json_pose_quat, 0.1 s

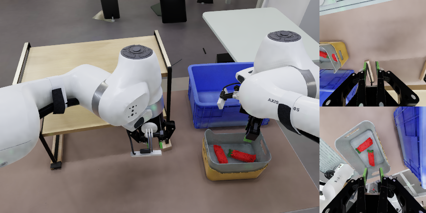R 370 -369 159, 0 0 -100, 88 -48 0, 42. L 382 -68 155, -2 -9 -100, 10 99 -9, 32. Camera -69 -11 806, 68 -11 -73, -16 -99 0
{"right": {"position": [0.370, -0.369, 0.159], "rotation": [0.001, -0.860, -0.510, -0.003], "gripper": 0.042}, "left": {"position": [0.382, -0.068, 0.155], "rotation": [0.007, -0.050, -0.998, 0.047], "gripper": 0.032}}

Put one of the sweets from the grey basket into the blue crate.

{"right": {"position": [0.363, -0.368, 0.157], "rotation": [0.000, -0.853, -0.522, -0.002]}, "left": {"position": [0.383, -0.066, 0.155], "rotation": [0.005, -0.049, -0.998, 0.047]}}
